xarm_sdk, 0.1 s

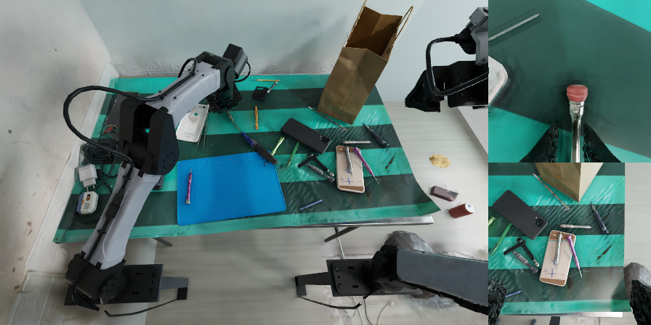R 283 -353 309, 48 0 -88, 2 -100 2, 94. L 532 59 21, 38 3 -93, 39 -91 13, 21. Camera -5 14 609, 48 -3 -88, -3 -100 1
right.set_servo_cartesian([282.9, -352.5, 308.6, 179.0, -28.6, 1.7])
right.set_gripper_position(850)
left.set_servo_cartesian([531.6, 58.6, 20.8, 172.0, -20.7, 26.2])
left.set_gripper_position(193)

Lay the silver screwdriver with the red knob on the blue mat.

right.set_servo_cartesian([282.8, -352.5, 308.8, 179.0, -28.6, 1.7])
left.set_servo_cartesian([528.3, 53.1, 15.8, 172.2, -20.0, 25.7])
left.set_gripper_position(196)
